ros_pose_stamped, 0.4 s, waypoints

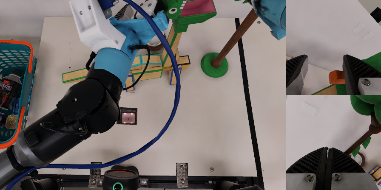R 426 -201 397, 86 16 -49, -33 -57 -75, 0. L 403 -12 354, 94 -25 -25, -4 -79 62, 53. Camera 117 -22 690, 28 1 -96, 1 -100 0
right_pose: {position: {x: 0.4257, y: -0.2011, z: 0.3971}, orientation: {x: -0.785, y: 0.360, z: -0.412, w: 0.290}}
right_gripper: {position: 0.0000}
left_pose: {position: {x: 0.4027, y: -0.0123, z: 0.3544}, orientation: {x: 0.773, y: 0.169, z: 0.543, w: 0.279}}
left_gripper: {position: 0.0527}

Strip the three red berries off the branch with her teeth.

right_pose: {position: {x: 0.4267, y: -0.1933, z: 0.3775}, orientation: {x: -0.801, y: 0.367, z: -0.387, w: 0.273}}
left_pose: {position: {x: 0.4031, y: -0.0123, z: 0.3532}, orientation: {x: 0.775, y: 0.170, z: 0.541, w: 0.279}}
left_gripper: {position: 0.0516}
